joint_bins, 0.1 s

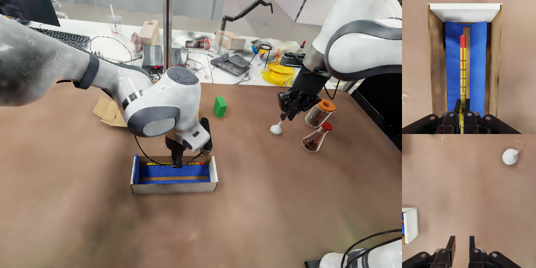R joints 27 -18 -8 -136 -3 119 20, 425 -377 301, 0 0 -100, 1 -100 0, 22. L joints -41 32 -18 -101 14 131 24, 363 -23 125, 0 1 -100, -100 0 0, 7. Camera 3 2 717, 63 -16 -76, -9 -99 13

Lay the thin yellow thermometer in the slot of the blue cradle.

128 128 128 128 128 128 128 64 127 132 130 128 129 132 127 0
